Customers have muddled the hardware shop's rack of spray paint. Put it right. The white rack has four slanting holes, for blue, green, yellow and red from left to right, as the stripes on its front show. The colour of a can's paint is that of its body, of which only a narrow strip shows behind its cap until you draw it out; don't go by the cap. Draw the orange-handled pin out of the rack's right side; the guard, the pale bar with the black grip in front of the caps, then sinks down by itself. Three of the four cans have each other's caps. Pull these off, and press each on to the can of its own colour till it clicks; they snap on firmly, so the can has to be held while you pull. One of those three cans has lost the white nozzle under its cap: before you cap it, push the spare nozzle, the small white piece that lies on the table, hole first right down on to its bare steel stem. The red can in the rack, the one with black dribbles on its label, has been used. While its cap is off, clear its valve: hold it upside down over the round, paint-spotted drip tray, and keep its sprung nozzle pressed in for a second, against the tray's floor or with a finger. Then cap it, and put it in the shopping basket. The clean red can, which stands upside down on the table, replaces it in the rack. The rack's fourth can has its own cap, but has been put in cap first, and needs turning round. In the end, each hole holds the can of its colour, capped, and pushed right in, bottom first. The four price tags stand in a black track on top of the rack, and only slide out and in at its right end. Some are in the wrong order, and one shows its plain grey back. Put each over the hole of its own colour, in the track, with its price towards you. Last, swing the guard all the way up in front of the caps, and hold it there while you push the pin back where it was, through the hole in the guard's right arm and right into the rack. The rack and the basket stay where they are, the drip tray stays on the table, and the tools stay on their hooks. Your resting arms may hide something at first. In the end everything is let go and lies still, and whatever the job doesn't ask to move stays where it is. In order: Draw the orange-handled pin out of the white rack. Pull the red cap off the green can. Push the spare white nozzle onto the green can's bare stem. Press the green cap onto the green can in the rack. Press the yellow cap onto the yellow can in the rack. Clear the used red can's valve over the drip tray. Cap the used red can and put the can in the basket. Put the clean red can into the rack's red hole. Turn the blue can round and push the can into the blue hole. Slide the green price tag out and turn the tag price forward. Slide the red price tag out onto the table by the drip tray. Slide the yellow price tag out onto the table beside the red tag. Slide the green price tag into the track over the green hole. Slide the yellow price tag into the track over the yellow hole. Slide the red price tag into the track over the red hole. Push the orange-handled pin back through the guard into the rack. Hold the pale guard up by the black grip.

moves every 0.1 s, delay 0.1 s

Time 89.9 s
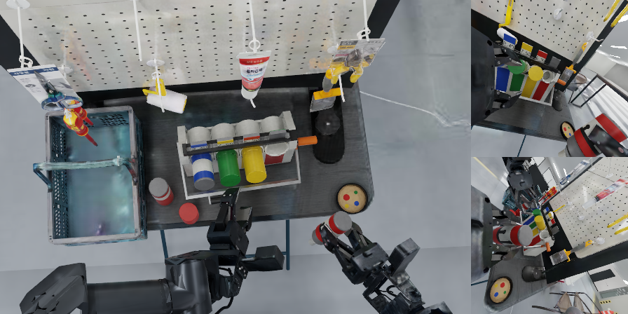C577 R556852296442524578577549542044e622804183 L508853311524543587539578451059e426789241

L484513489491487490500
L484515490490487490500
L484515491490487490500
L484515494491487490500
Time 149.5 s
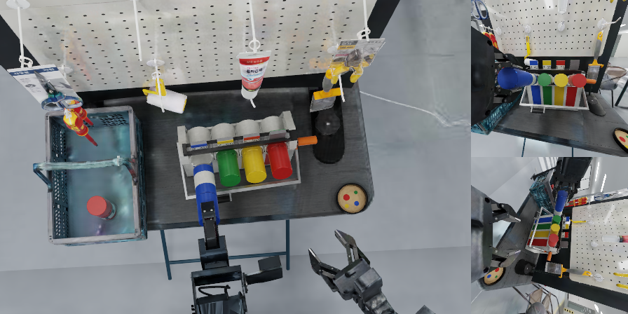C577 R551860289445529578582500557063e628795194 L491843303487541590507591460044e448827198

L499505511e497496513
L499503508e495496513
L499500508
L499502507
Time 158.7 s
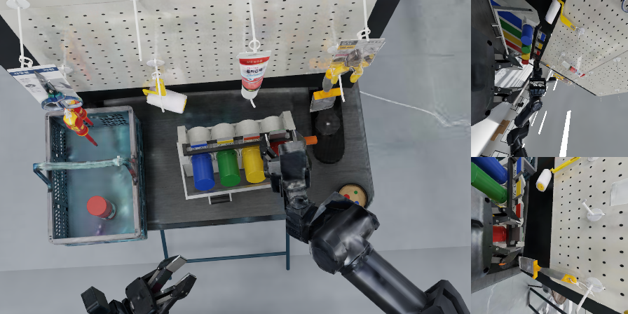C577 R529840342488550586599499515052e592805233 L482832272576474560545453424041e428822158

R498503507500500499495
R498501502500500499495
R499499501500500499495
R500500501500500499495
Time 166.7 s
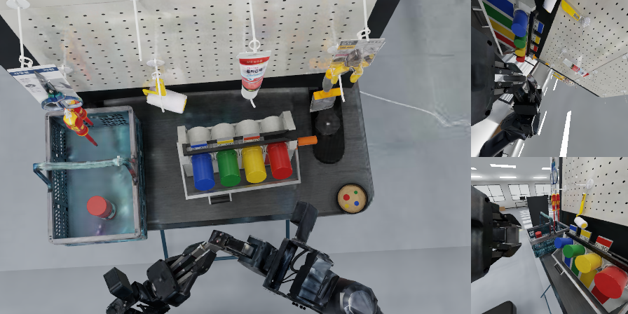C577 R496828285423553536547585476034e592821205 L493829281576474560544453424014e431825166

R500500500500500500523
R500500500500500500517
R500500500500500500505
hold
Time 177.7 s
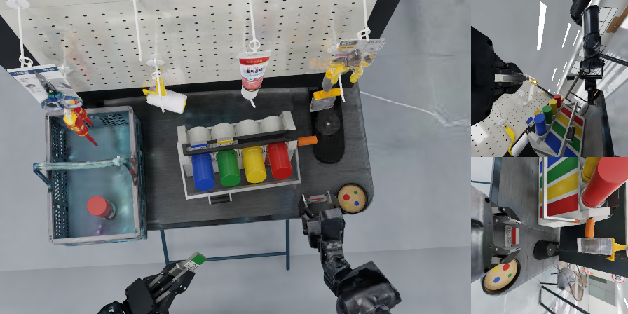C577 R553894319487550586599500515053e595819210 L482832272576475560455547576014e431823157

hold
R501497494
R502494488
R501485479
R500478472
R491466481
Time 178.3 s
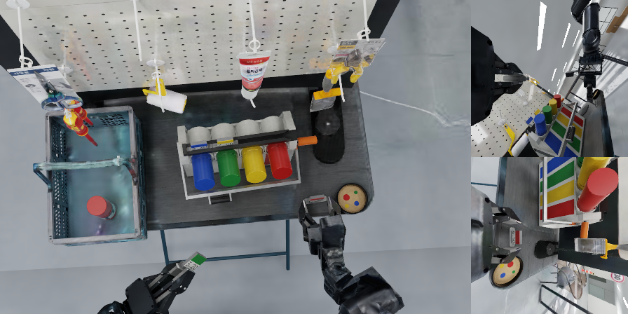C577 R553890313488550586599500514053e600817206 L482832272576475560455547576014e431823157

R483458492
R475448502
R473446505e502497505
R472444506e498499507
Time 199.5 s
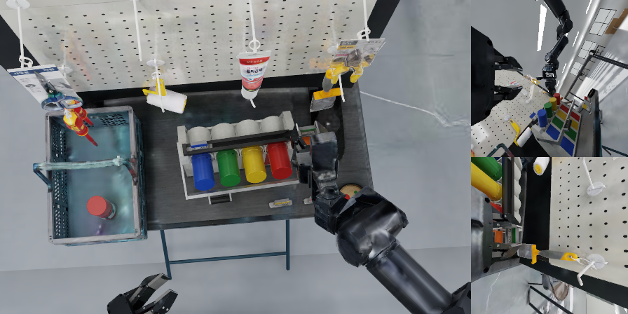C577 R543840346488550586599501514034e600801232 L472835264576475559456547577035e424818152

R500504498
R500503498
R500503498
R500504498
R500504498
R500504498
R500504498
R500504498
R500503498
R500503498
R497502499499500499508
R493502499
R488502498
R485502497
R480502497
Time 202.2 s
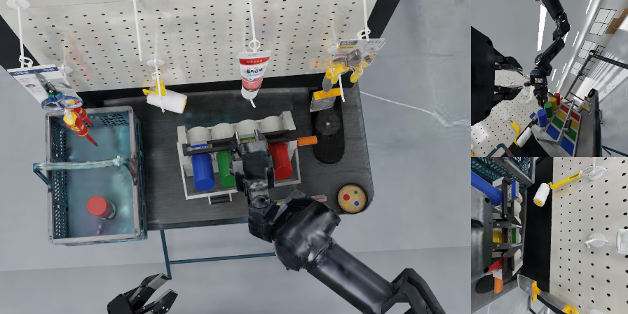C577 R510841342488550586599500514034e578805238 L472835264576475559456547577035e424818152

R472499496500500502500
R477499497
R482499498
R491499499500499500514
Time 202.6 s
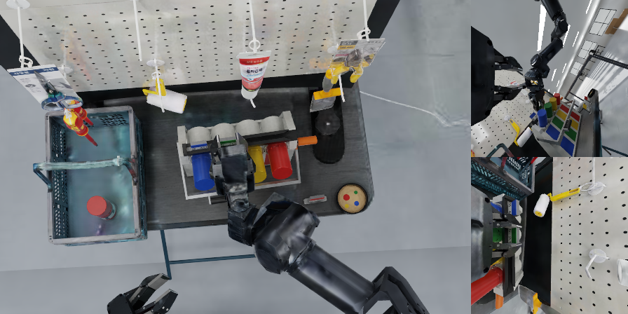C577 R500841340487550586599502514034e572805239 L472835264576475559456547577035e424818152

R496499500500499500510
R498498500500500500506
R500497501
R500497502
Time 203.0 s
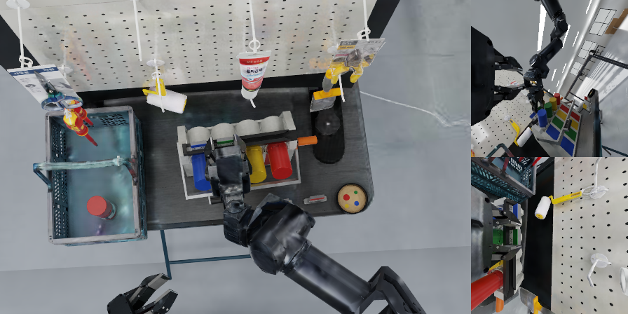C577 R499842340487551585599501514044e571805239 L472835264576475559456547577035e424818152

R500497502
R500494496
R501490491
R505486480e520501496
R509484473e527502493
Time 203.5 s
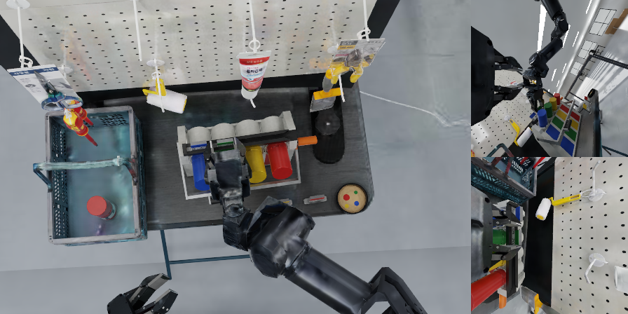C577 R499840336488551585599501514044e573806238 L472835264576475559456547577035e424818152

R509489482
R515497483501500500512
R522500477500500500512
R524503476500500500508
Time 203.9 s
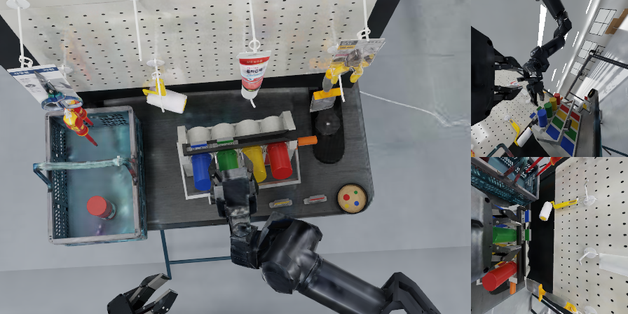C577 R503837327487550585599501514050e581807235 L472835264576475559456547577035e424818152

R527504478
R528505476
R530505476
R529511477
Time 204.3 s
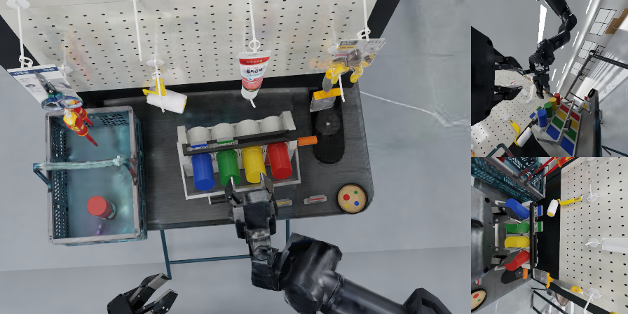C577 R512838317487550586599501515055e592809227 L472835264576475559456547577035e424818152

R528516480
R522516483
R517523488
R514529492
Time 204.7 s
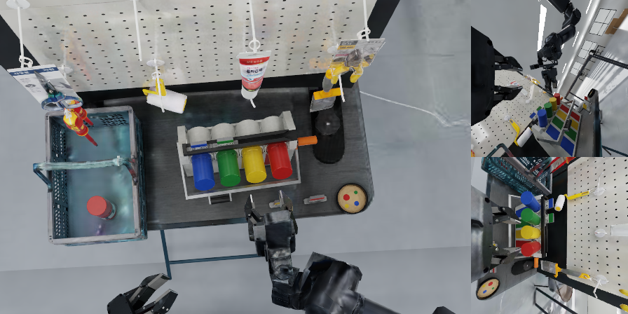C577 R521844310487550586599501514055e601810220 L472835264576475559456547577035e424818152

R514531493
R513532495
R511533498
R511537497
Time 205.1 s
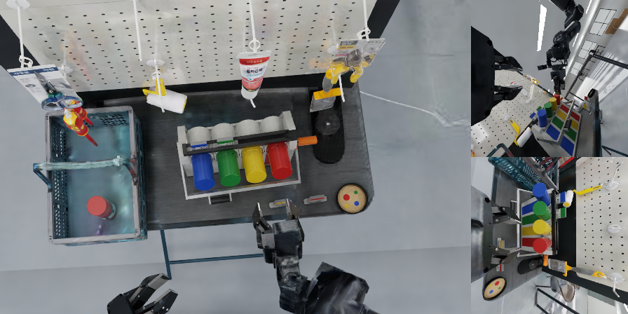C577 R526857308487550586599501514055e603812215 L472835264576475559456547577035e424818152

R506522498e495508491
R505521498e494508491
R506526501500501500500
R509535498
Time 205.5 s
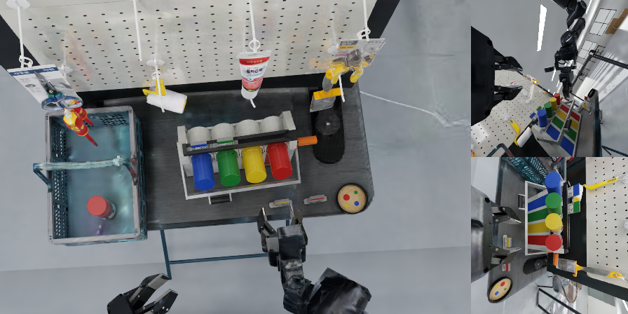C577 R529868307487550586599501514055e602814211 L472835264576475559456547577035e424818152

R505521499
R504517499
R504516501
R505520499
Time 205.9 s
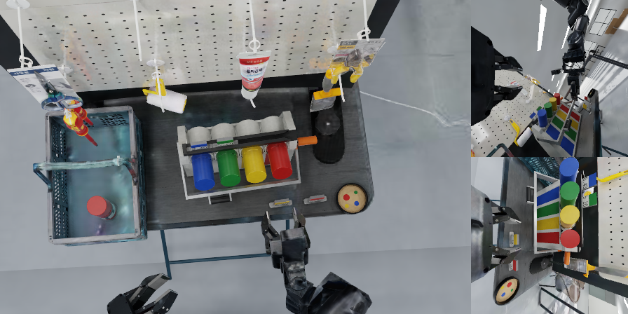C577 R531878306488551585599500514055e599817209 L472835264576475559456547577035e424818152

R503515500
R502511501
R502508501
R501504501
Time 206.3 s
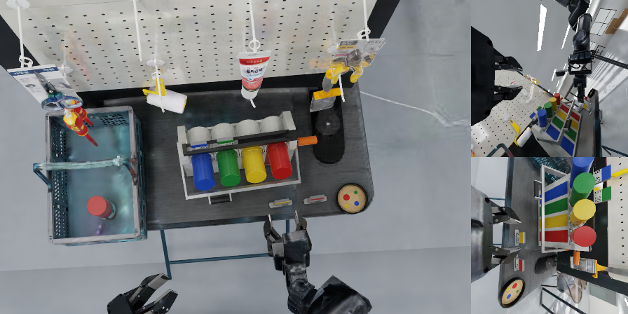C577 R532884305488551585599500514055e597818208 L472835264576475559456547577035e424818152

R501503501
R501503502
R502505501
R501505501
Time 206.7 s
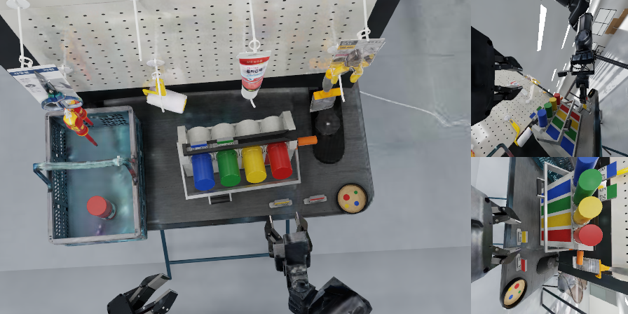C577 R533887305488551585599500514055e596818208 L472835264576475559456547577035e424818152

R501505501
R501501502
R500499502
R500497502
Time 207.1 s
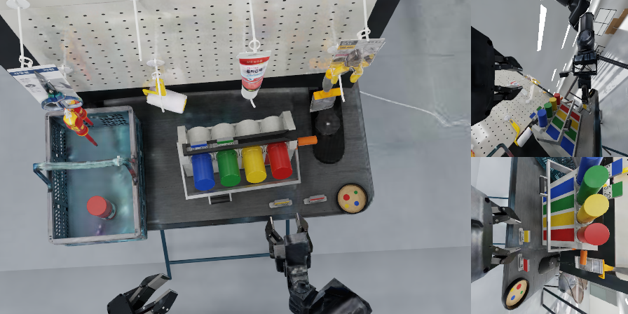C577 R533889305488551585599500514055e595819208 L472835264576475559456547577035e424818152

R500497503
R500497503
R500497503
R500497502
R500497502
R500497502
R500497502
R500497502
R500498502
R501499502
R501499502
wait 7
R500501503
R499503505
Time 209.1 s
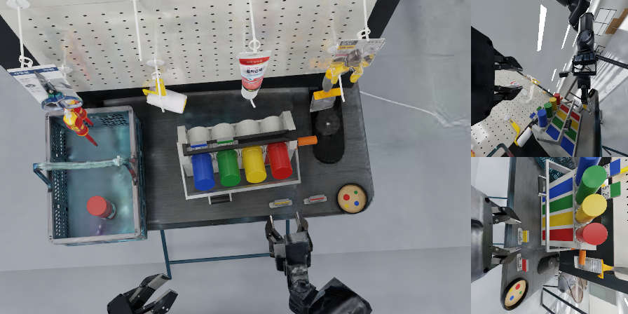C577 R533889306488551585599501514055e595819208 L472835264576475559456547577035e424818152

R498506512
R498508517
R498508521
R497508521501500500500
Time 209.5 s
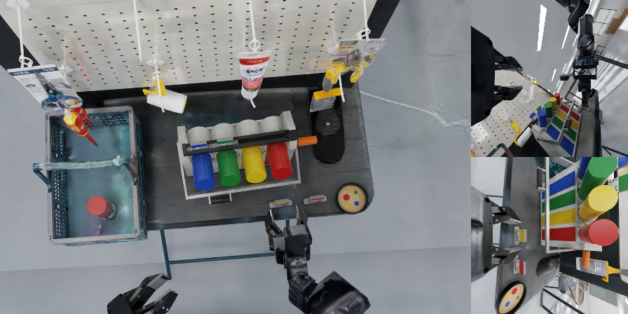C577 R533892310488551585599500514055e591820210 L472835264576475559456547577035e424818152

R496507517
R496505513
R497502507500500500460
R499500503500500500460
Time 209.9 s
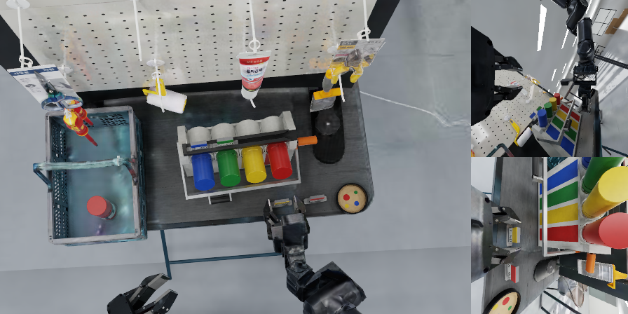C577 R532895316488550585599500514049e585820214 L472835264576475559456547577035e424818152

R500500500500500500460
R500500500500500500467
R500500500500500500467
R500500499500500500467
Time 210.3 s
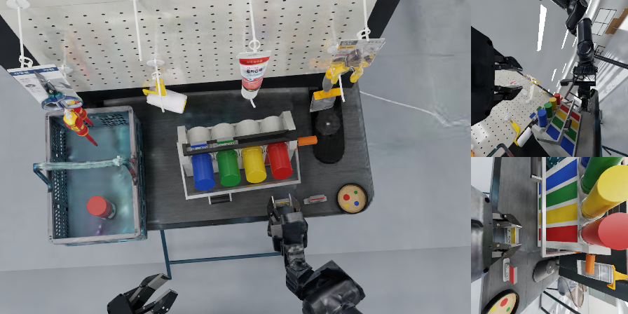C577 R532894317488550586599500514034e586820214 L472835264576475559456547577035e424818152

R500491499
R500481498
R505465499
R511454499
R522451504
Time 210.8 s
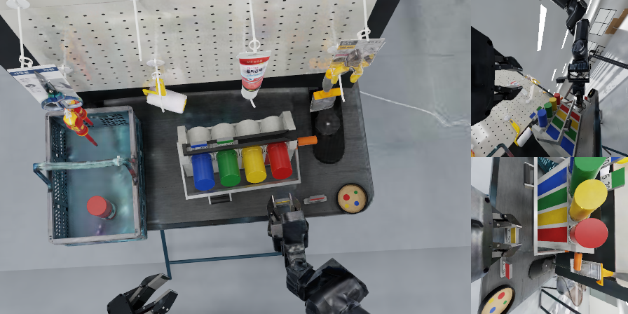C577 R533885316488551585599500514034e592817214 L472835264576475559456547577035e424818152

R530453507
R535454508e534482495
R535454508e532481494
R528457511
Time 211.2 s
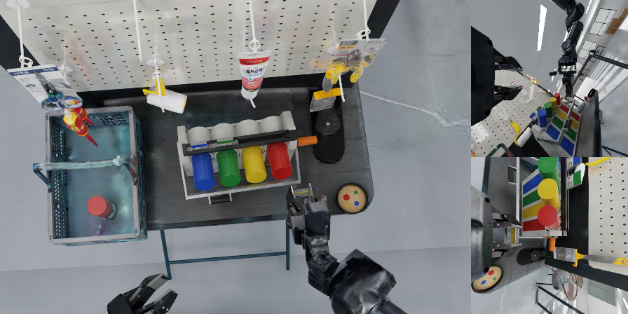C577 R543866319487551585599501514034e606811214 L472835264576475559456547577035e424818152

R522460514
R510457524
R501458530
R490458536
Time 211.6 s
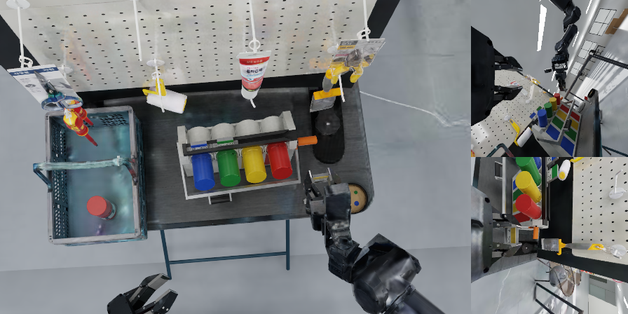C577 R550851325488552585599500514034e611804217 L472835264576475559456547577035e424818152

R485460539
R485471535
R488482528
R491492519
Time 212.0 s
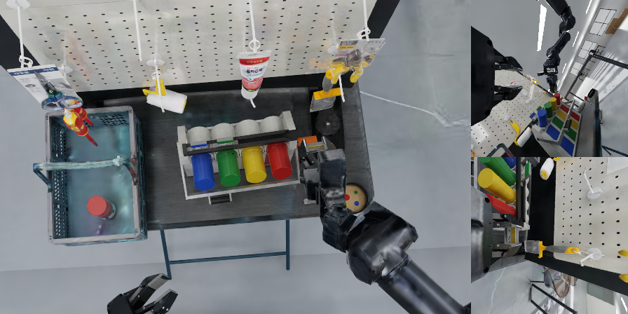C577 R546839339488551585599500514034e606801227 L472835264576475559456547577035e424818152

R494496511
R495500508
R496504507
R495505507e490504503
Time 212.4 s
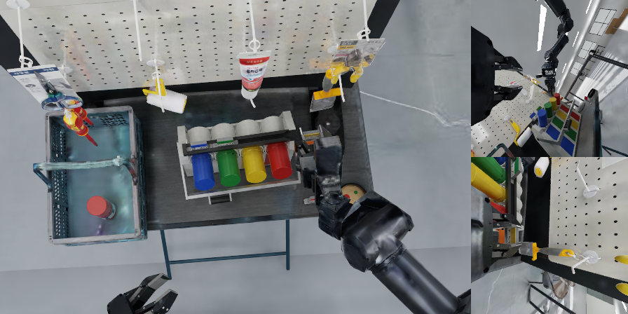C577 R544838344488550586599500514034e602801230 L472835264576475559456547577035e424818152

R496504507e490504503
R496504503
R498506500
R499507500
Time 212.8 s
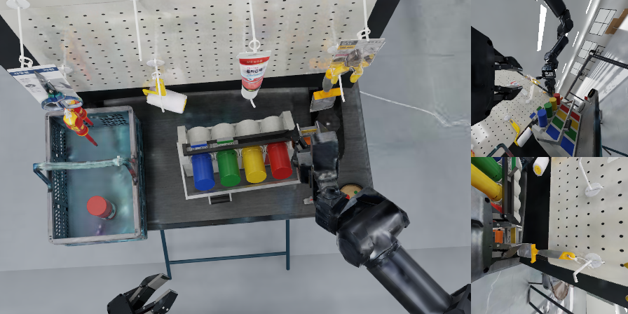C577 R543839346488550586599500514034e599802232 L472835264576475559456547577035e424818152

R499509500
R498507499
R498504498
R498502499
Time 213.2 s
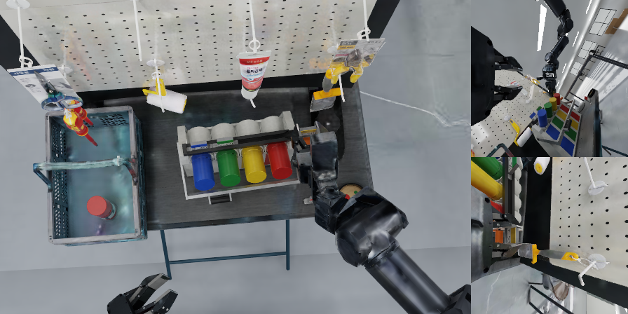C577 R543841346488550586599500514034e599802232 L472835264576475559456547577035e424818152

R499502499
R499502499
R499502499
R499502499
R499502499
R499501499
R499501499
R499501499
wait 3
R497501500500500500508
R495501502
R491501501
R488501500
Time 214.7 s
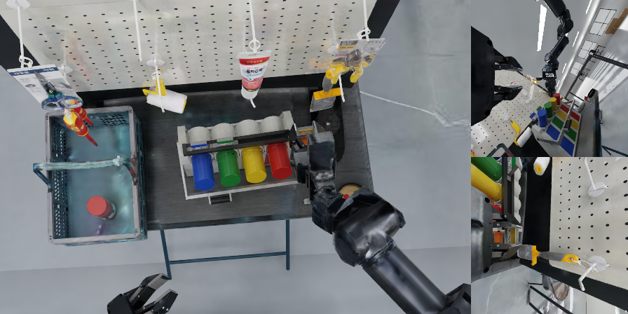C577 R541841347488550586599500514034e597803232 L472835264576475559456547577035e424818152

R484501498
R482501497
R478501497
R475501497
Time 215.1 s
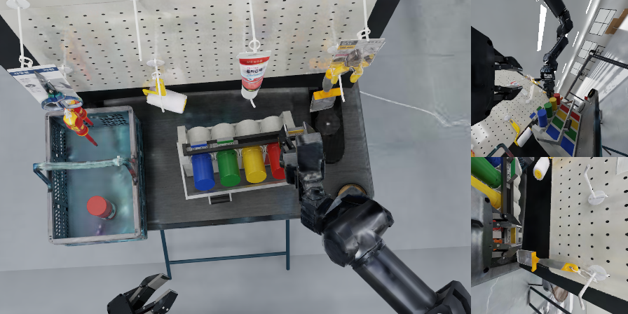C577 R535841346488550586599500514034e594804233 L472835264576475559456547577035e424818152

R472501496
R472501496
R472500496499499501500
R472500496
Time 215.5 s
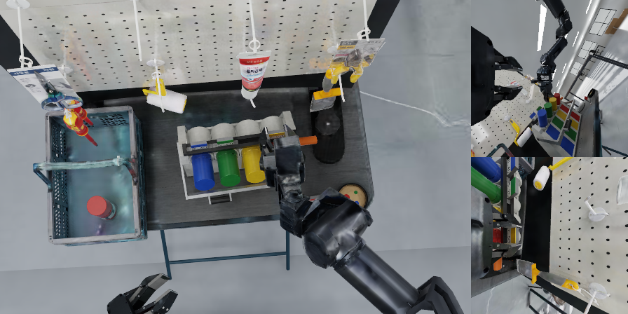C577 R525841345488550586599500514034e588805235 L472835264576475559456547577035e424818152

R473500496
R474500497500500501500
R480500498
R484500498
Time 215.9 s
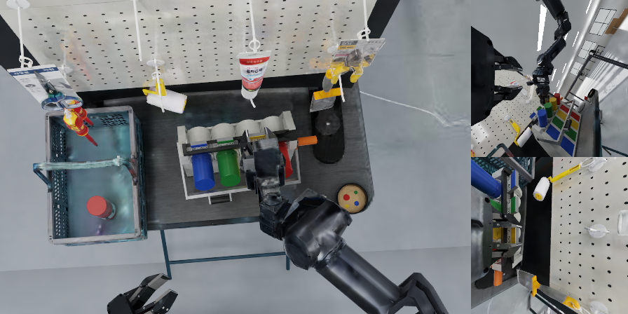C577 R515841343487550586599501514034e581806236 L472835264576475559456547577035e424818152

R492500499500500501514
R496500500500500501510
R498500500500500501506
hold
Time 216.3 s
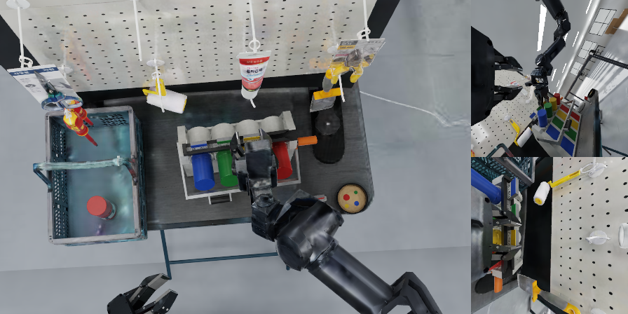C577 R512841343487550585599502514044e579806236 L472835264576475559456547577035e424818152

hold
hold
R501496495
R502493489
R506489478
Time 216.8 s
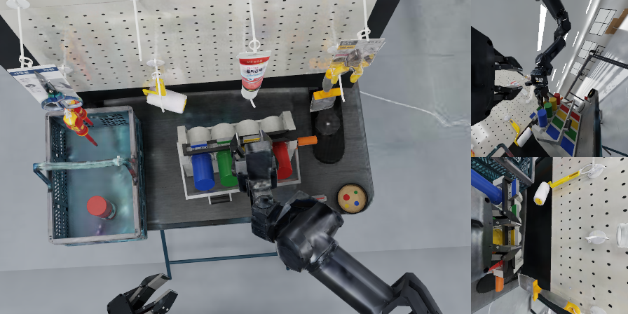C577 R512841342487550586599502514044e579806236 L472835264576475559456547577035e424818152

R510487471
R509491479
R518498482500500499512
R525501478500500499512
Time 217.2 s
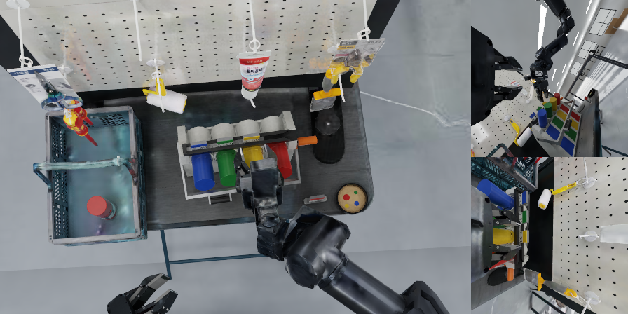C577 R515837332487550585599502514046e587808231 L472835264576475559456547577035e424818152

R530504477500500499508
R530506476
R531506476
R532507476
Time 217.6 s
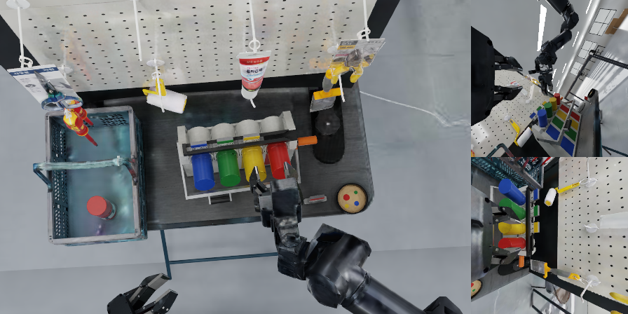C577 R525838323486550585599502515055e598809224 L472835264576475559456547577035e424818152

R522506485
R521510486
R524512483
R527515482
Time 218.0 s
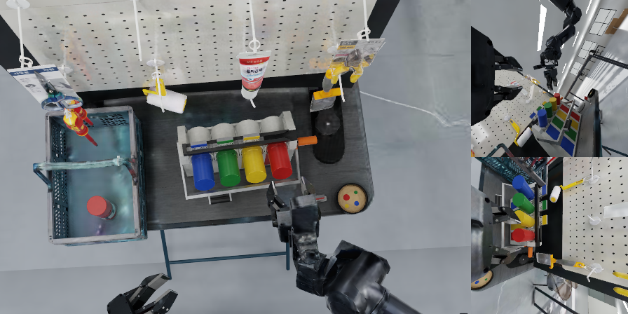C577 R533841316486550585599502515055e607808216 L472835264576475559456547577035e424818152

R523522487
R520529491
R518532491
R516534493
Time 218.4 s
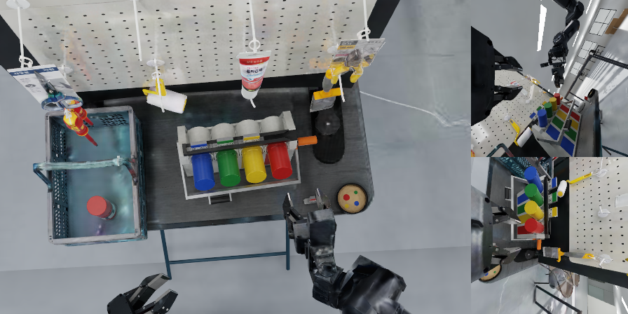C577 R541849311486550586599502515055e612808209 L472835264576475559456547577035e424818152

R514535496
R514538496e494510488
R508525497e494508491
R507524497499501499500
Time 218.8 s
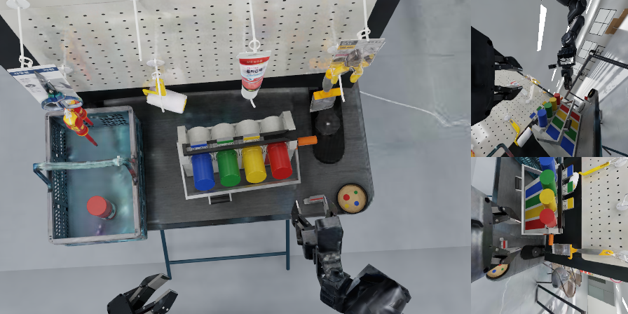C577 R546863310487550585599501515055e612810205 L472835264576475559456547577035e424818152

R509527500
R511536497
R507525497
R506521498
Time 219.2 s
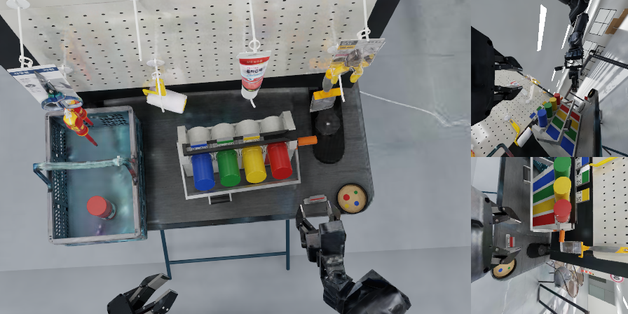C577 R550874309487551585599500514055e609813203 L472835264576475559456547577035e424818152

R506519500
R507522498
R505517498
R504513499
